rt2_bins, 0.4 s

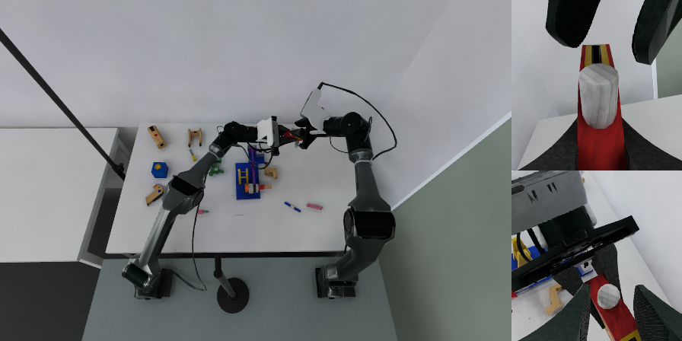R 431 -180 299, 49 58 -65, 86 -46 23, 35. L 451 -178 229, 9 -98 -18, -98 -5 -21, 22. Camera -120 -36 980, 50 -1 -87, 0 -100 1

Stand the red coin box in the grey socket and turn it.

0 124 123 134 128 128 128 160 128 128 128 128 128 128 255
